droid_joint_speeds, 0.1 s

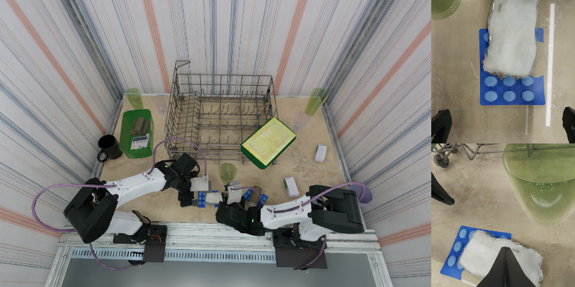R joints 85 86 28 8 44 58, 149 -12 68, 74 39 -54, 28 -92 -27, 0. L joints -42 76 37 -33 18 42, 159 97 52, 2 -42 -91, -100 -6 1, 90. Camera -165 10 952, 54 1 -84, 2 -100 0

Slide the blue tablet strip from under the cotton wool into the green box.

[0.00, 0.00, 0.00, 0.00, 0.00, 0.00, 1.00, -0.09, 0.04, -0.03, 0.09, -0.01, -0.03, 0.00]
